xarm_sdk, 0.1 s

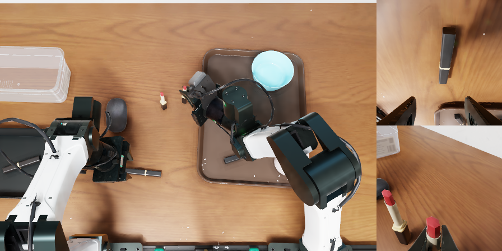R 415 50 84, 60 74 -29, 78 -63 1, 9. L 210 188 86, -2 -38 -93, 100 -4 0, 41. Camera 26 42 908, 34 0 -94, 0 -100 0
right.set_servo_cartesian([414.7, 50.3, 83.6, 178.8, -73.0, 52.3])
right.set_gripper_position(83)
left.set_servo_cartesian([210.4, 188.4, 86.2, -179.8, 22.1, 87.7])
left.set_gripper_position(378)

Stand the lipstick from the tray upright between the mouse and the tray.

right.set_servo_cartesian([405.8, 50.2, 65.6, 180.6, -71.3, 51.1])
right.set_gripper_position(14)
left.set_servo_cartesian([216.3, 190.3, 87.9, -179.1, 21.9, 88.3])
left.set_gripper_position(367)
